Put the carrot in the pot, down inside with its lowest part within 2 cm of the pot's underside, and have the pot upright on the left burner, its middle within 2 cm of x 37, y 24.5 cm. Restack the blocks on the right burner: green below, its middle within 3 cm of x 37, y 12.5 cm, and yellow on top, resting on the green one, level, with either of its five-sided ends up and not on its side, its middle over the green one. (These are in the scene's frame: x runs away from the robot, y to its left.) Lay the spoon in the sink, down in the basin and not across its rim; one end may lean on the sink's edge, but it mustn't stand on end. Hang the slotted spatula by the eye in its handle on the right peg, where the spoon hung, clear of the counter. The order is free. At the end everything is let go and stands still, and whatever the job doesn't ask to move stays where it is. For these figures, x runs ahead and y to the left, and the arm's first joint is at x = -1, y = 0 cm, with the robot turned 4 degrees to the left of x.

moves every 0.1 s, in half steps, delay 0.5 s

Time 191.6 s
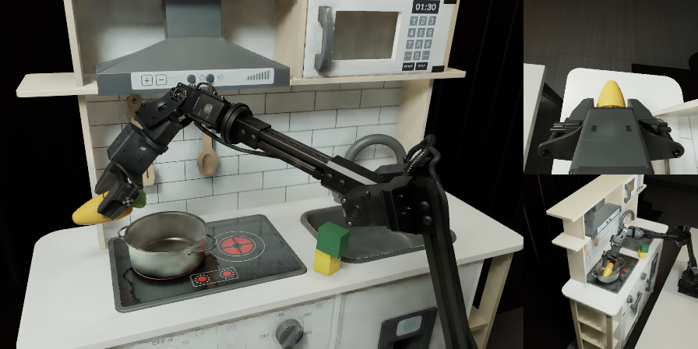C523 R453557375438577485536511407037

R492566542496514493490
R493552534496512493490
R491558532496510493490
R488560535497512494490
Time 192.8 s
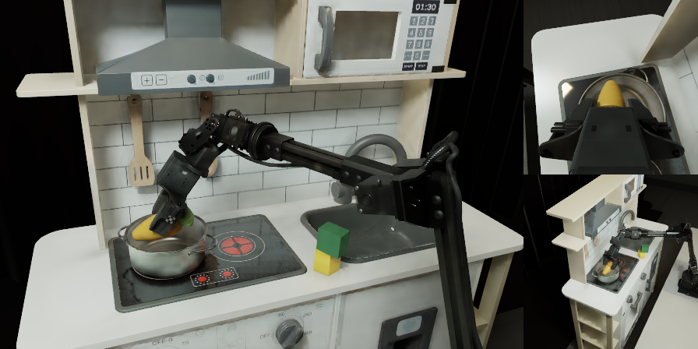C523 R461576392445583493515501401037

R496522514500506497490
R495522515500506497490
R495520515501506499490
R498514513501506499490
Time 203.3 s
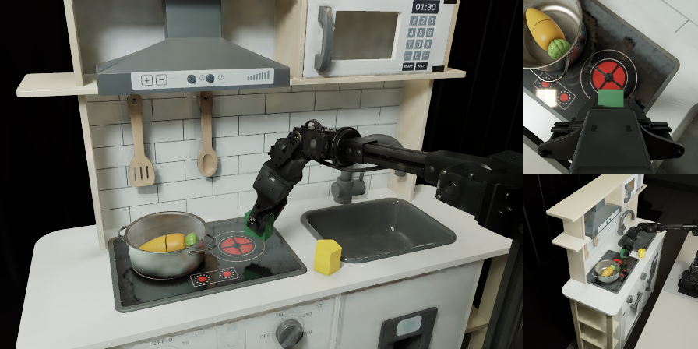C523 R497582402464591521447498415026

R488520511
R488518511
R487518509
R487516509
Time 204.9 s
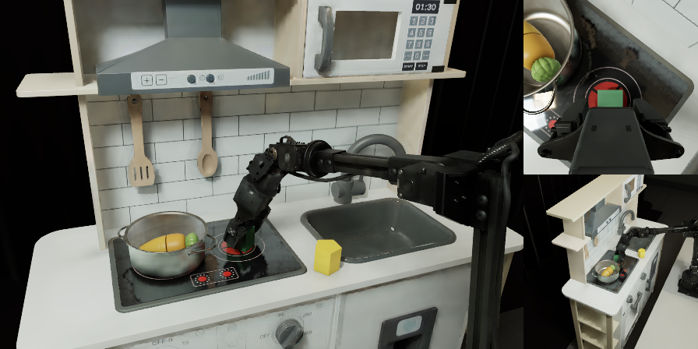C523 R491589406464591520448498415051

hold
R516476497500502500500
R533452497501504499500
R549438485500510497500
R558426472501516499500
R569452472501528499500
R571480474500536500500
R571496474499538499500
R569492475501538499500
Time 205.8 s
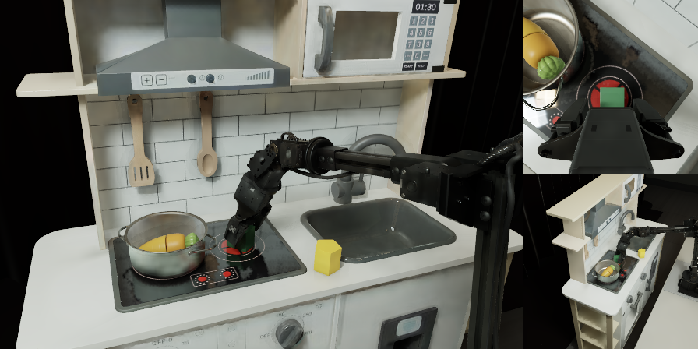C523 R493584404464591519448498414051

R568492474503538500500
R562492476504534499500
R545494487504522499500
R536494489503518500500
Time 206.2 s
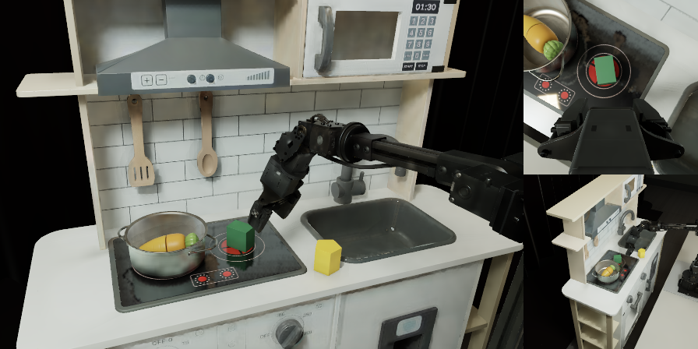C523 R505578398470592525431497428051

R539496486500522500500
R537498488501520499500
R534498490501516499500
R527498491501512499500
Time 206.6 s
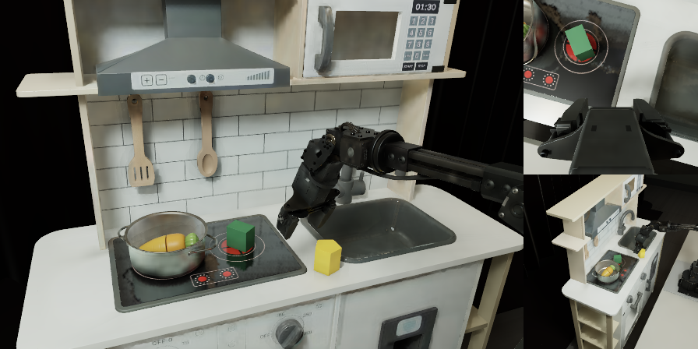C523 R515578394476592532418498443051

R524498494501512499500
R523498493500512497500
R526498493499512499500
R524500491500512500500
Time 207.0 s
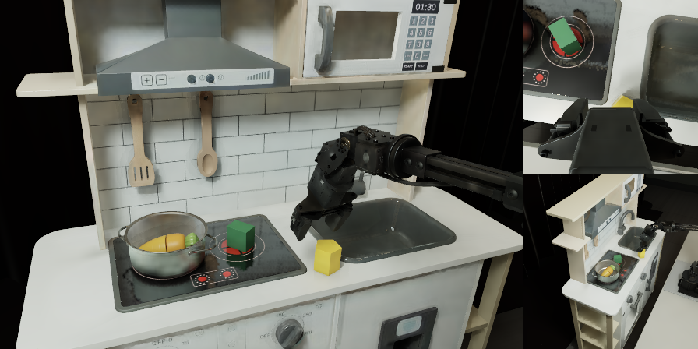C523 R520578392479592534412498453051

R523500493499512499500
R517498495500506497500
R514500498
R511500498
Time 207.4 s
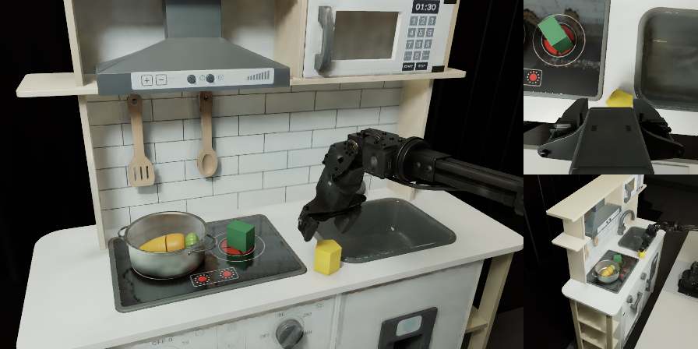C523 R522577391481591536409498458051

R511500498
R511500498
R511500498
R509500498
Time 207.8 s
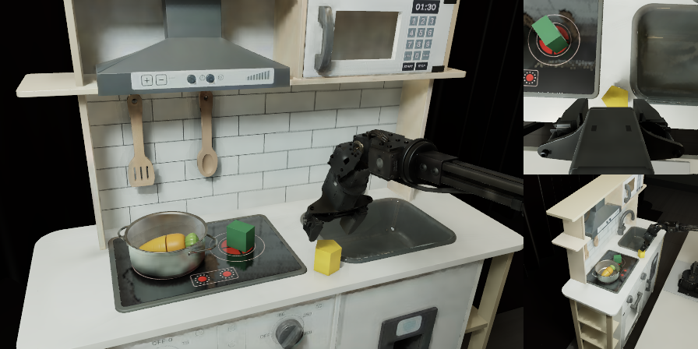C523 R524577391482591537408498461051

R506500497
R504500499
hold
hold
hold
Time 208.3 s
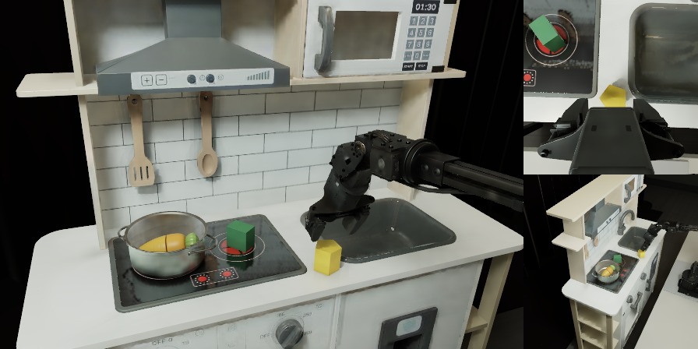C523 R525577391483591538408499462051

hold
R495528507
R492556515
R492566521
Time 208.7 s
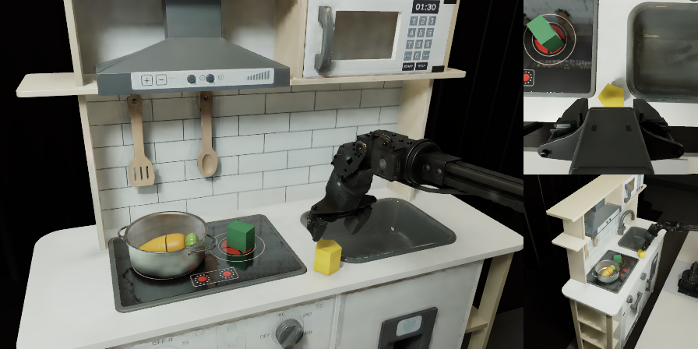C523 R525577391483591538407499462051

R492564518
R495542513
R497518506
R497504506
R497502506
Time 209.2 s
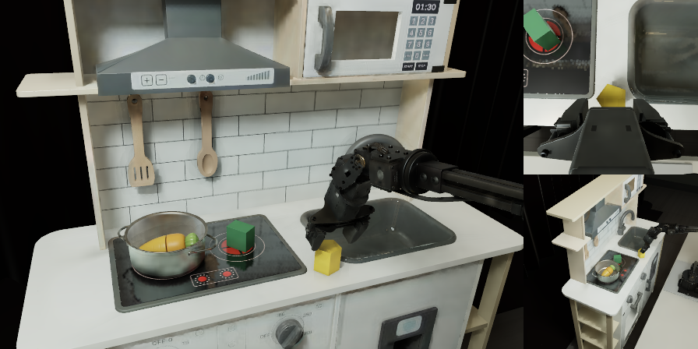C523 R525584392483591538407499462051

R497502506
R497502506501500501460
R497502506501500501460
R497502506501500501464
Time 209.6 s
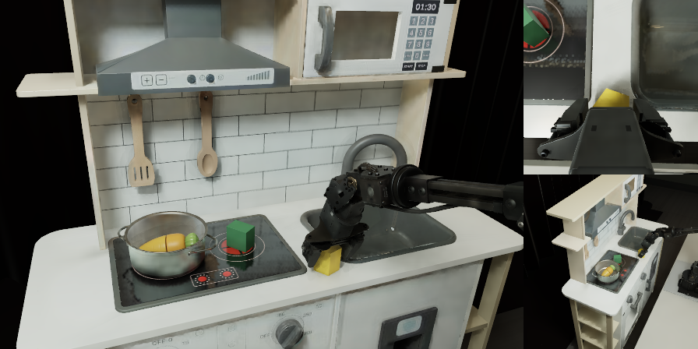C523 R524589393484592537407499463051

R497502503500500500464
R499502501500500500464
R497478500500500503490
R496454498500498503490
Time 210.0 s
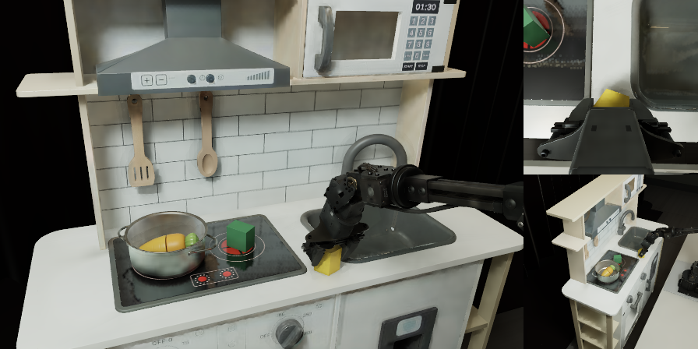C523 R524589393484591537407499463038

R492446497
R489450494500496503490
R492468491500494503490
R493484493
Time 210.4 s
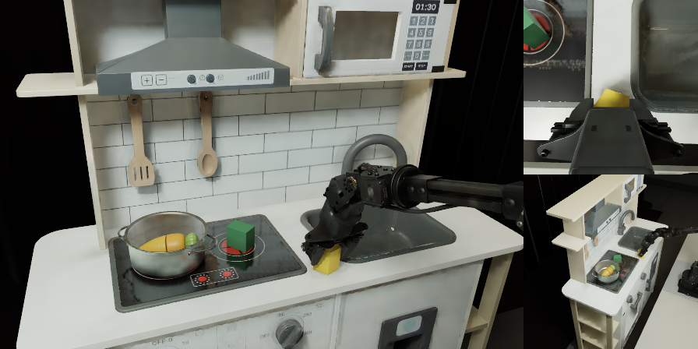C523 R524589393484591538407499463038

R496492493
R497492494
R497492494
R496492493
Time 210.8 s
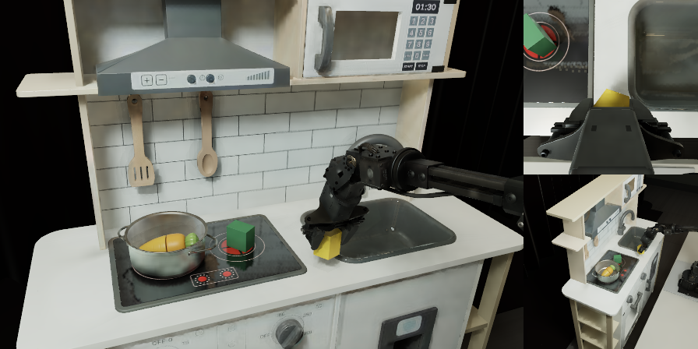C523 R524582394483591537407498464038

R497494494
R499496499
hold
hold
hold
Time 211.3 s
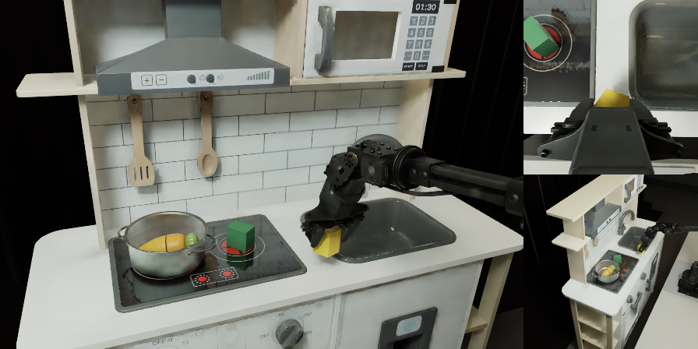C523 R524582394483592537407497463038

hold
R483496505500504500490
R464492511500506500490
R444490518501508499490
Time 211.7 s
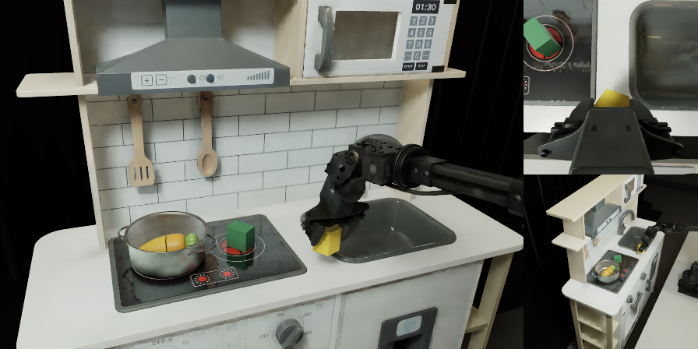C523 R524581393483591537407497463038

R434496522499510496490
R443500517499506496490
R443500517497506497490
R437496522497510497490
R439500523499508496490
R447510521499506496490
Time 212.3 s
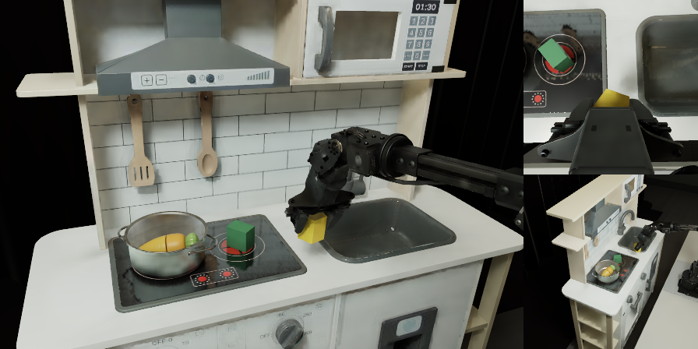C523 R515577396483590540405496469038

R452512522500508497490
R458510519500508497490
R467512514499506496490
R477512510
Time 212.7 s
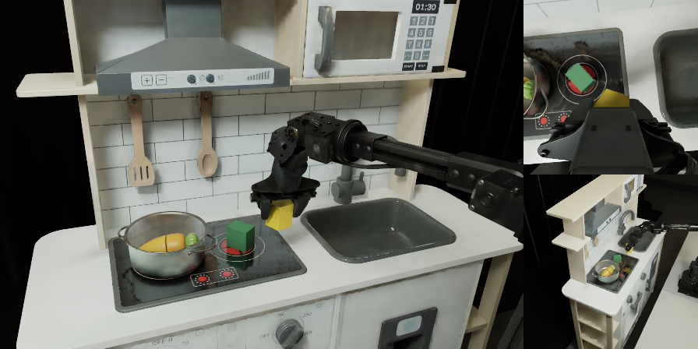C523 R503574400486591540403496475038

R487516512
R491518511
R494518511
R492518512
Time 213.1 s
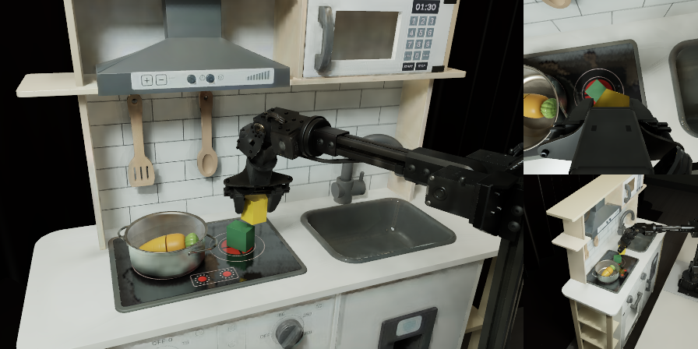C523 R495575404488591541402496479038

R494516514
R495518515
R494514514
R497508511
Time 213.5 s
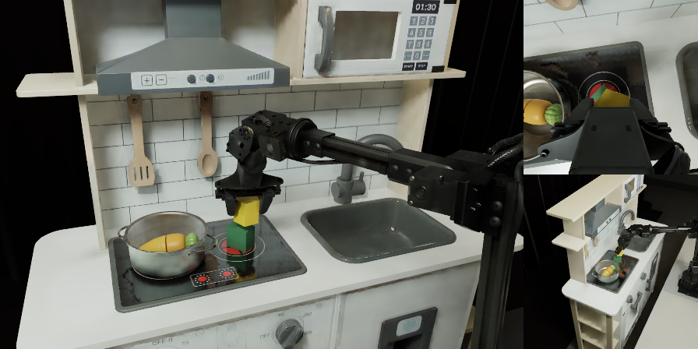C523 R493577405489591539402498479038

R498504510
R497504508
R497504508
R500504508
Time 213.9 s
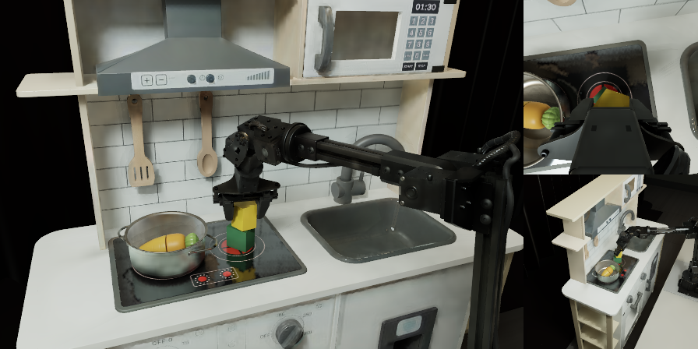C523 R493579406490592538402499479038

R498504504
R500502503
R500502503
R499502501
R500502500500502500515
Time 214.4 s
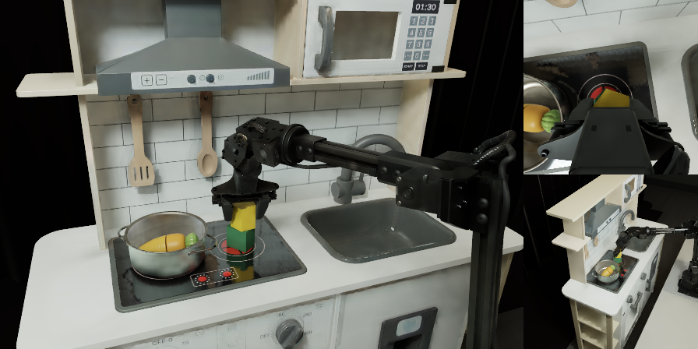C523 R492579407490592539402499479038

R500500500500502500515
R500500500500500500512
hold
hold
hold
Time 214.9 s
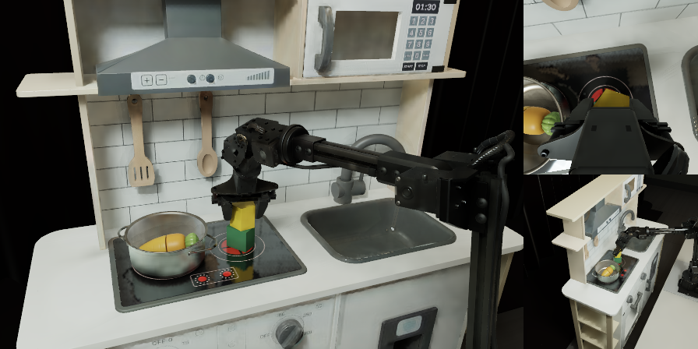C523 R492579407490591540402498480039

hold
hold
hold
hold
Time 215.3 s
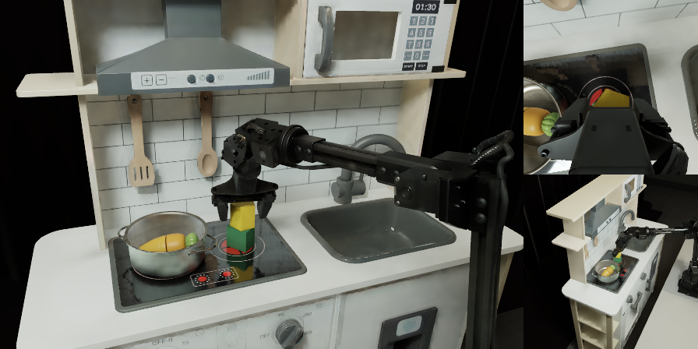C523 R492580407490591540402498480051

hold
R496474487499498501500
R493446477499496501500
R498418480503496500500
R499402482508496500500
R493426498522496504500
R487460512531494507500
R481478517534494507496
R484482518534496507500
R482484516532494509500
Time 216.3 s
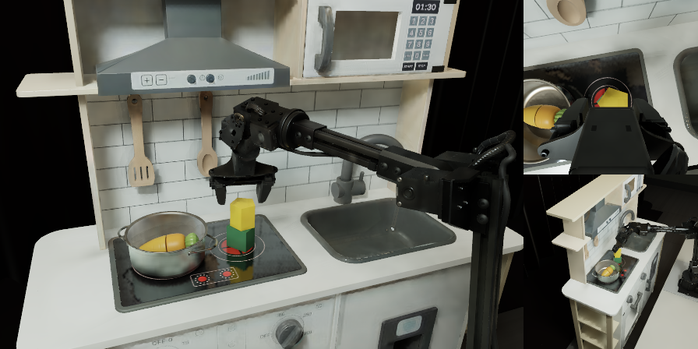C523 R492569406490591541402498482051

R482484516532494509500
R484484518532496509500
R482486519534496507500
R481488517532494506500
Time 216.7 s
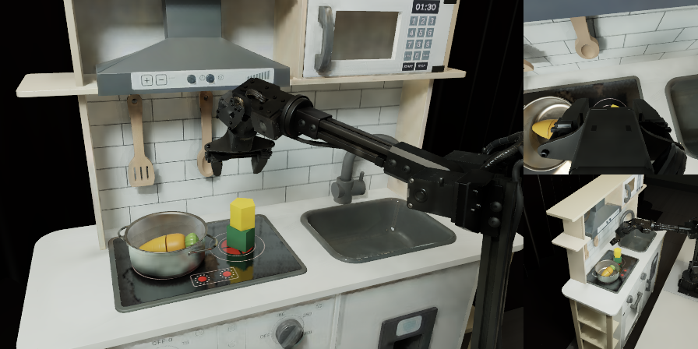C523 R489560411485576563403499477048

R484488515528494507500
R490494507517496504500
R491500505513498502500
R490498507514498504500
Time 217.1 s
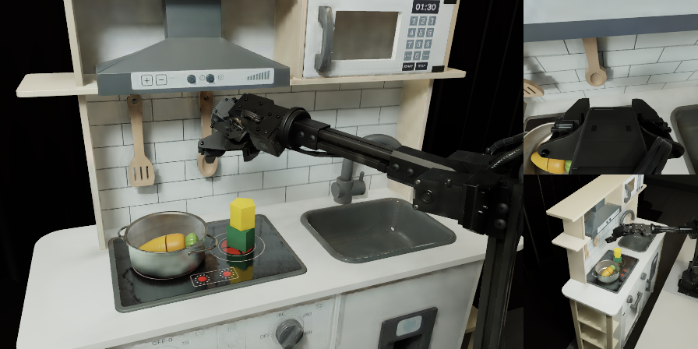C523 R485557416479556580403499475048

R490498507515496502500
R490500507513496502500
R490504507511498501500
R490504509513498502500
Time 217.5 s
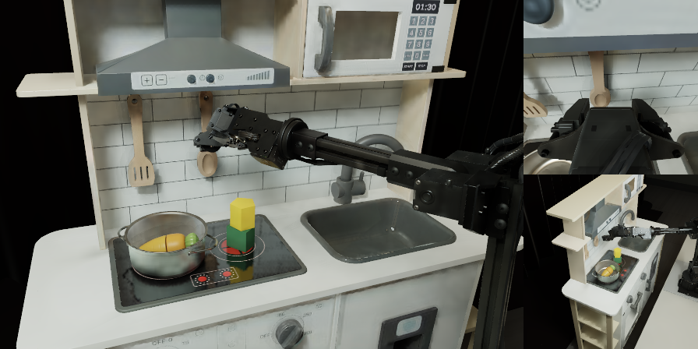C523 R483553419475541588404499473048

R491506505508498500500
R494508500
R499506499
R497506497
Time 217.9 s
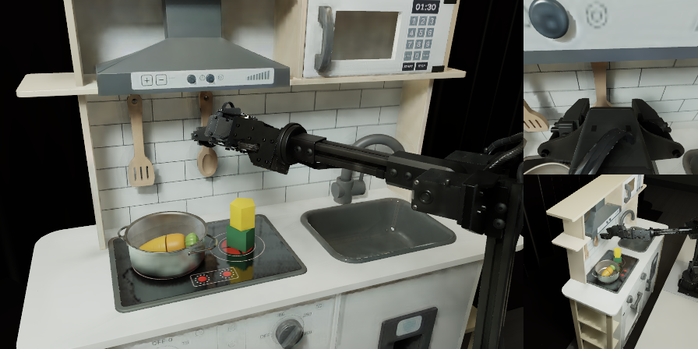C523 R482551421473529592404499472048

R499506499
R499506499
R499506499
R497504497
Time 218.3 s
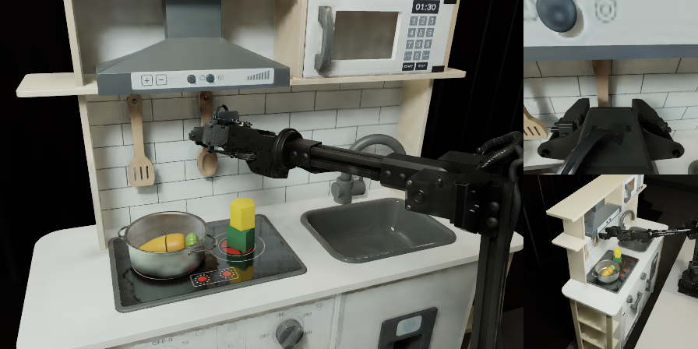C523 R481551422473525593404500472048

hold
hold
hold
R493502519
R482504540500498500500
